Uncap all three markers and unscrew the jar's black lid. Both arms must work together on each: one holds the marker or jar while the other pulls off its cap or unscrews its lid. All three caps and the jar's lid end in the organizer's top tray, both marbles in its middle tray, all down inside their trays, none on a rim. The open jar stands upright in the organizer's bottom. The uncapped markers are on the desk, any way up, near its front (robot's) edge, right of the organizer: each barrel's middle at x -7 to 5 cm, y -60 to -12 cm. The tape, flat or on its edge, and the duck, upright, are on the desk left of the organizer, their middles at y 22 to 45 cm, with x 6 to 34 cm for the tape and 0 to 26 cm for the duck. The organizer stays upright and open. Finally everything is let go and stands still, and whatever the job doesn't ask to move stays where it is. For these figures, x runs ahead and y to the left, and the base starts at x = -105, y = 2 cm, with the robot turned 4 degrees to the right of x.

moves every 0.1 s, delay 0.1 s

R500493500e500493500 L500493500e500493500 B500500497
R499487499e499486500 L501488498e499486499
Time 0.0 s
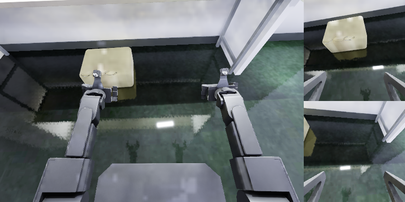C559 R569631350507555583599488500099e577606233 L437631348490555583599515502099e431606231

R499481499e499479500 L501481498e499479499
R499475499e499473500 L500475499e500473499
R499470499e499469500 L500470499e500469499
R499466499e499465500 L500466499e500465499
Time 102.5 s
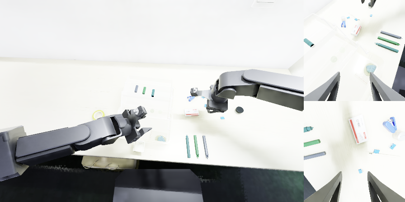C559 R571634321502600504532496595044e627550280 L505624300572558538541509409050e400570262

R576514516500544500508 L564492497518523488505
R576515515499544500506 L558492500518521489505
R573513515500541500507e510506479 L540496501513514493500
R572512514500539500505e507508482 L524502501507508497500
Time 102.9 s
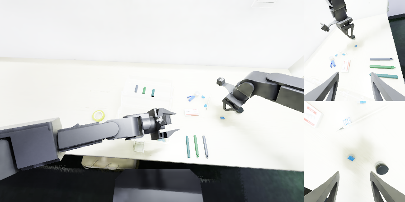C559 R596640327500600502580499561052e634551272 L531618299591533525515530406054e414578271

R554509509500530501505 L508503500503504500500
R542504507500520499500 L501503501
R521499504500510500500 Le499501498
R512498502500504499500 Le499501497
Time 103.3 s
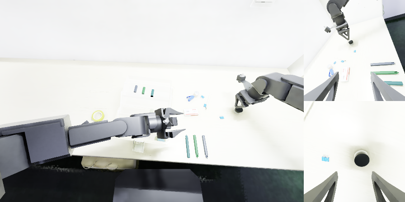C559 R605643330499600501596500529057e627553267 L527618299593530520509534406054e411578275

R506497501
R506496501
R506496501
R505497501
R504497502
R504497501
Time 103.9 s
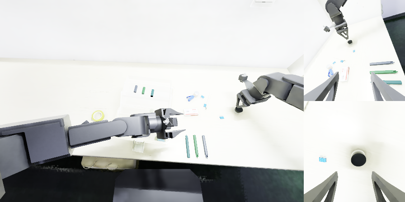C559 R606643330500600501596500527057e627553267 L527618299593531520509534406054e411578275

R504498501
R503498500
R503498500
R502498500
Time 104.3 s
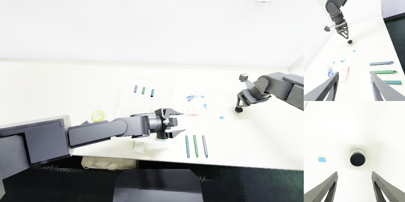C559 R607643330500600501596500527057e627553267 L527618299593531520509534406054e411578275

hold
hold
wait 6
R501506500
R501514500
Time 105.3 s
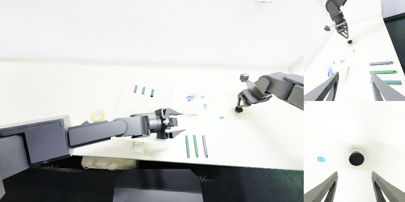C559 R608643330500600501596500527057e627553267 L527618299593531520509534406054e411578275

R502524499
R498531498
R494532497
R496528498
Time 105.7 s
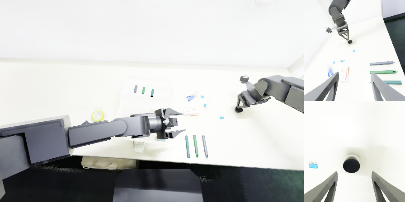C559 R610649332500600503597500526057e625555268 L527618299593531520509534406054e411578275

R499518498
R499510497
R496505497
R495505497
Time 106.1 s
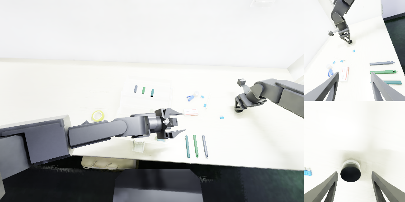C559 R610654332500600502597500525057e622558270 L527618299593531520509534406054e411578275

R495505497
R495505497
R495504498
R496503498
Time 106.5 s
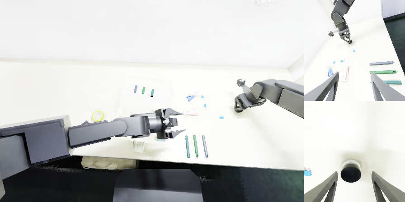C559 R610654332500600502597499526057e622558270 L527618299593531520509534406054e411578275

R499502498
hold
hold
hold
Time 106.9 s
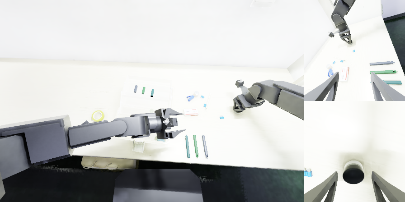C559 R609655331500600501597500526057e622559270 L527618299593531520509534406054e411578275

hold
R499500500
R499501499
R498502498
R498503497
R498502498500500500467
R498501500500500500467
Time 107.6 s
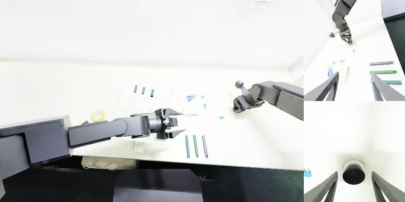C559 R609656330500600501597500526051e622559270 L527618299593531520509534406054e411578275

R498499501501500501479
R498499501501500501490
R498499501500500500490
R498499500500500500490
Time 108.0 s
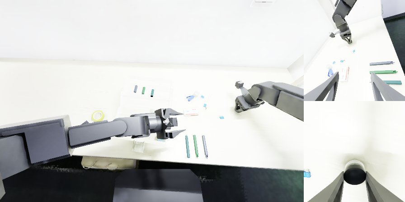C559 R609656331500600501597499526035e622559270 L527618299593531520509534406054e411578275

R498499501
R498499500
R499489502
R500479504
R494466504502500504490
R493456503503501506490
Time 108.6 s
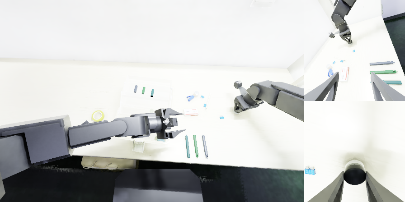C559 R607654330499600499596501527035e623558269 L527618299593531520509534406054e411578275

R475456493504501512490
R452463484505502519490
R436469473505500522490
R433471467504500523490
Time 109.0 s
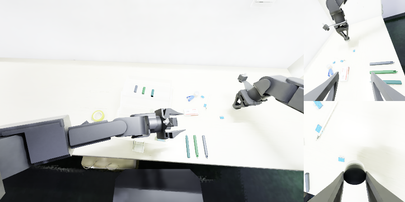C559 R594641326480598504596518522035e630554261 L527618299593531520509534406054e411578275

R435466469505500523490e511505468
R438464471506501522490e508507469
R435465469505502524490
R436465468505501523490
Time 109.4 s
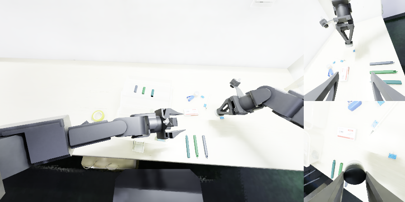C559 R568631314450586510586547520035e633558250 L527618299593531520509534406054e411578275

R444467472504501521490
R448470473503500519490
R462478482503500514490
R471483488502500510490e495512490
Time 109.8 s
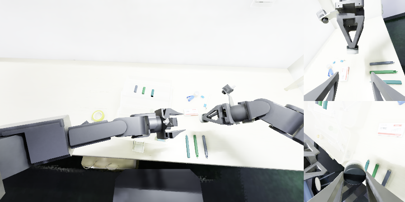C559 R548622303430570516571567521035e633561244 L527618299593531520509534406054e411578275

R486489496501500505490e497507494
R494492499
R499494502
R500494502
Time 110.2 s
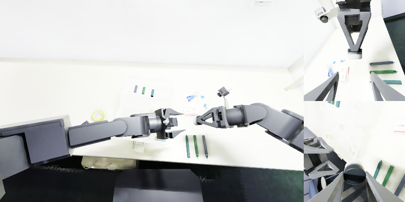C559 R542620300426565516567571521035e632564242 L527618299593531520509534406054e411578275

R500494502
R500494502
R500495502
R501497502
R501497502
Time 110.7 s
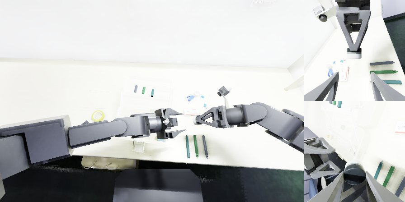C559 R542619300425564516566572522035e632564242 L527618299593531520509534406054e411578275

R501498502
hold
L508502502
L516504504
L529506507
L536507507
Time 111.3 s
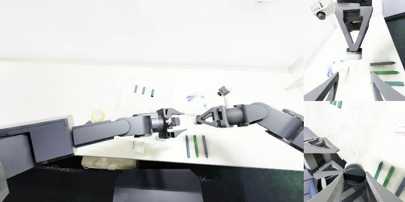C559 R542619300425564516566572522035e632564242 L531620300593531520509534406054e414580276

L531507508
L523506508
L510503506
L504500504
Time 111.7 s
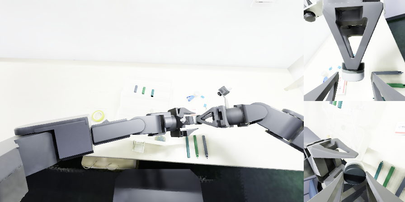C559 R542619300425564516566572522035e632564242 L541623301593531520509533406054e423583278

L502497503
L502497503
L502497503
L502497502
L502497501
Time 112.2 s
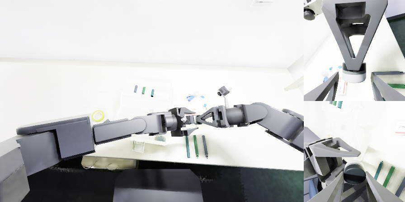C559 R542619300425564516566572522035e632564242 L541623302593531520510533406054e424583279

L501498500
hold
hold
L501499499500500499467
R500499500 L500499500500500499467
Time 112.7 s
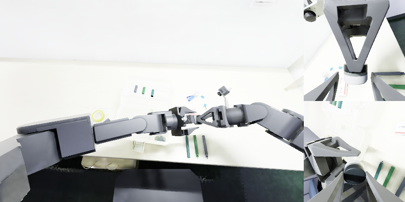C559 R542619300425564516566572522035e632564242 L541622303593531520509534406048e424583279

L500500499500500500479
L499500500500500500487
R500500499505496499490 L500500500500500500487
R500500499510492498490 L500500500500500500488
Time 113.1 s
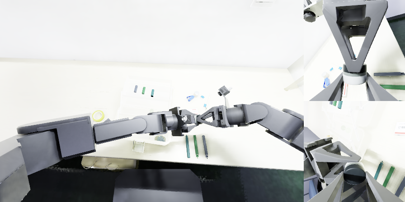C559 R542618301425564517566571523035e632564242 L542622302593530520509534406034e424583279

R500500499519484496490
R499500499526477494490
R499501499529474493490
R499500500530474493490
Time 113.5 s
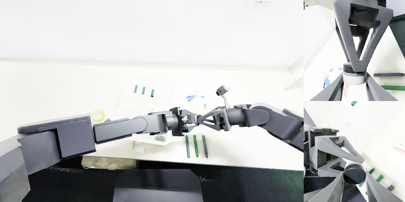C559 R542618300425564517560553560035e633562243 L542622302593530520509534406034e425583279

R499500500529474494490
R499500500529473494490
R498499499530473494490
R498499499530474494490e498501503
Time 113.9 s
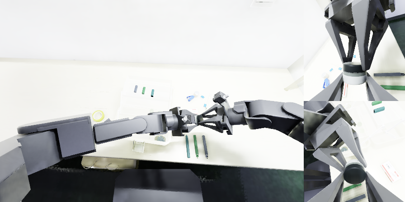C559 R543618301425564517531511594035e633560246 L542622302593530520509534406034e425583279

R498499499529474494490e498502502
R496497499529474495490 L500498500
R494497499524479496490 L501496499
R492494498519483498490 L501495498
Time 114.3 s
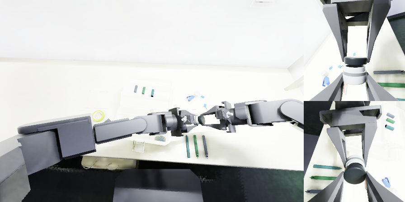C559 R544619301426565517494468595035e633559247 L541624303593532520509534406034e425583279

R497492495511488499490 L501496498
R503489495504494500490 L501496498
R508487500502498498490 L501496498
R508487502500500496490 L501497498
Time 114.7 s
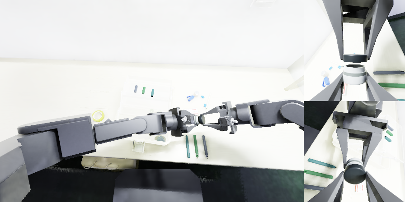C559 R545617300425564516481456588035e634558248 L541623302593531520509534406034e425583279

R488490517497503491490 L501498499
R473495531496505484490
R448495548495505482490
R441501551492506479490
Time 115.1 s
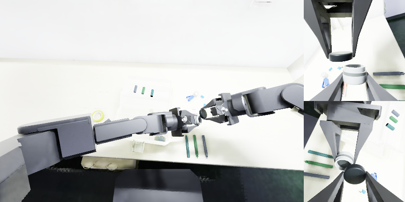C559 R543615307442580516480467592035e628559257 L541623302593531520509534406034e425583279

R442506554491507476490 L502497499
R446508553490508475490
R451508553491509475490
R453508551490509475490
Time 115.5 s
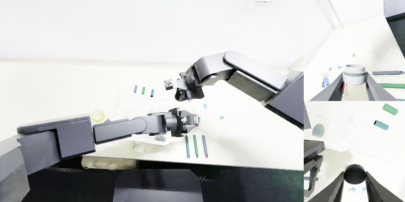C559 R523616327475596510483486597035e602564286 L541623302593531520509534406034e424583279

R464515537492507481490
R475520528495505487490e444477531
R494528513497503492490e470484516
R504530508499502494490
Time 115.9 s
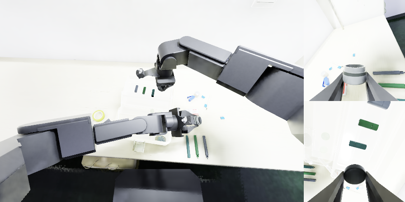C559 R515621339496600501487498599035e584559303 L549624302593531521510534406034e432584278

R503525503500501497490
R498522498
R493514496
R493510493
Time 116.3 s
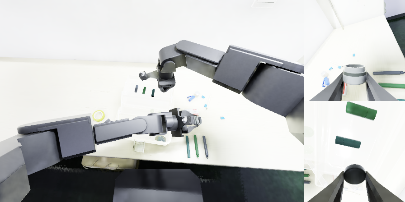C559 R518628343499600502490498599035e581557305 L549624302593531521510534406034e432584278

R495508493
R496507493
R496507493
R495507493
R495506494
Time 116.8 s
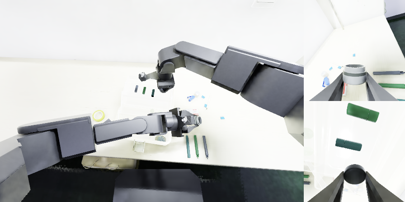C559 R517629343499600502489498599035e580558305 L549624302593531521510534406034e432584278

R497502497
Re499495502
hold
R502497502
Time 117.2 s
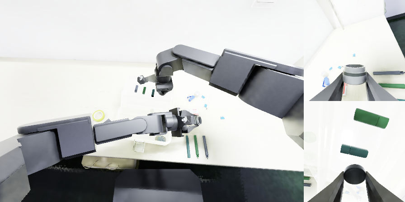C559 R516631341500600501488499599035e579558304 L549624302593531521510534406034e432584278

R500495503
R500496503
R500496503
R500496503
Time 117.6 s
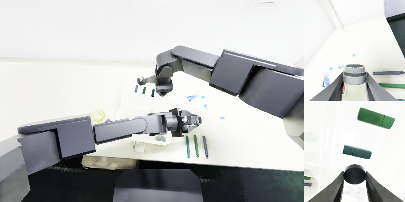C559 R516632340500600500488500599035e578558304 L549624302593531521510534406034e432584278

R500497502
R500498501
hold
hold
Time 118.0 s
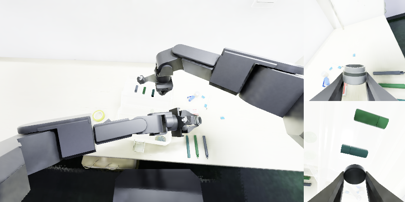C559 R516631341500600501488499599035e578558305 L549624302593531521510534406034e432584278

R500500500500500500518
R500500500500500500518
R500490501500500500514
R499479503
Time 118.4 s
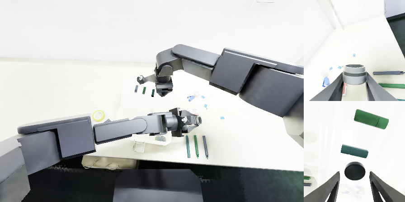C559 R516631341500600500488500599050e579557305 L549624302593531521510534406034e432584278

R504468503501499502500
R509463501501499504500e524477504
R528473488500497509500e549482493
R546484477500494512500
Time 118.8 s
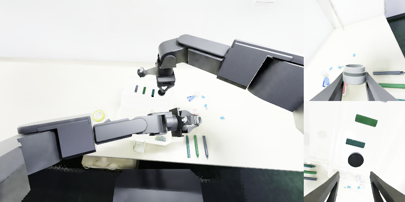C559 R517620341495600499488500599051e586553305 L549624302593531521510534406034e432584278

R560493463497493516500
R562498455495493518500
R558498453499489517500
R553496455503486517500
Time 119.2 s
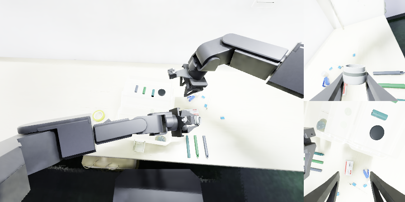C559 R540615329472596495477499597051e613550293 L549624302593531521510534406034e432584278

R536496461511479515500
R523498466519474512500
R502495468522471512500
R494494469525470510500
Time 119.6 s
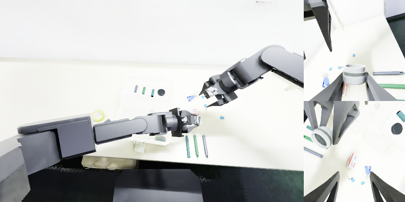C559 R549615318456590503451473583051e624552273 L542623302593531520509534406034e425583279

R496495469526470507500
R500501465524469505500
R500506463523469505500
R501507466523471505500
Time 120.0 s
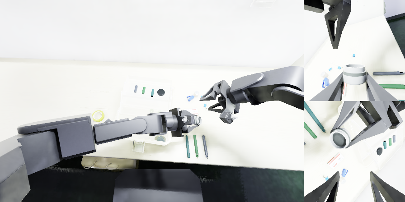C559 R547611313442580518429440537051e632547263 L542623302593531520509534406034e425583279

R503508466521472505500
R505508469522473505500
R504511477517479503500
R505517484511485501500
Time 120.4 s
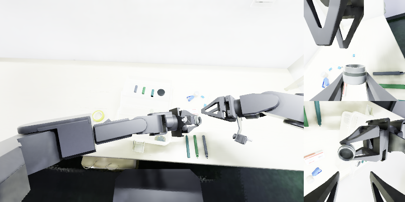C559 R545610303427566518431430481051e637542256 L542623302593531520509534406034e425583279

R496520494507492500500
R489525498501498499500e491522504
R481523497e488525506
R479517498
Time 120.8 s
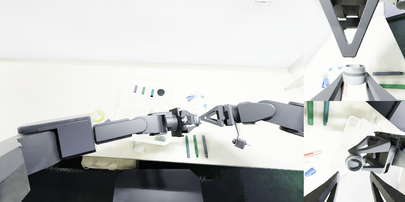C559 R544616301426565516434432467051e636545256 L542623302593531520509534406034e425583279

R491510500
R499508499
R500506498
R500506498
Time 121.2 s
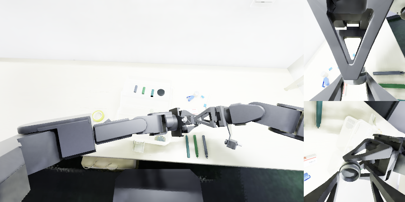C559 R540618301425564516435432467051e634549258 L541623302593531520509534406034e425583279

R500506498
R499505497
R498503498
hold
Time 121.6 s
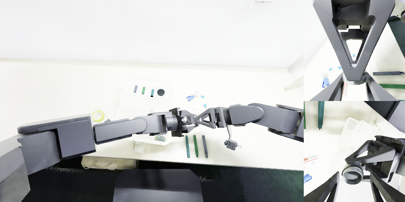C559 R540620301425565515434432468051e633550258 L542623302593531520509534406034e425583279

hold
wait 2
R501502500500500500495
R501504501500500500495
R500503501500500500471
